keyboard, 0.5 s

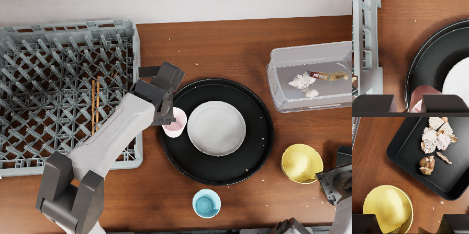R 373 799 118, 26 91 32, 36 22 -91, 26. L -54 795 290, 0 94 33, 100 -1 4, 5. Camera 902, -2 93 36, 100 2 0

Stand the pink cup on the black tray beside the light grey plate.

R> a1 f40 w2 k1 e2 j1 x1 L> a4 f23 s4 k1 j1 x5
